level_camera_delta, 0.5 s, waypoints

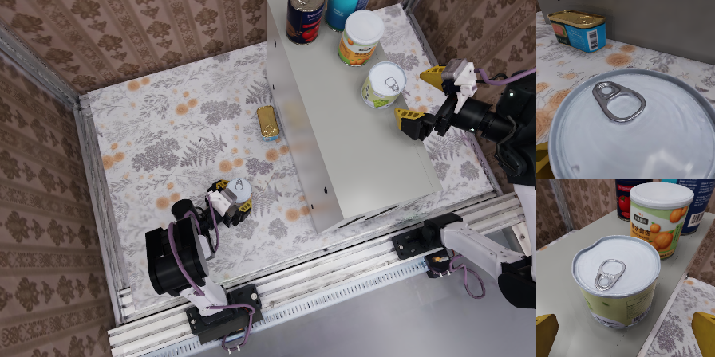R 284 608 321, -74 35 57, 61 1 79, 92. L -86 980 199, 67 28 68, 72 -5 -69, 74. Camera 1006, 0 97 24, 100 0 0

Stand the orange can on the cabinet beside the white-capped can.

R500500500500500500501 L506314510498494504459
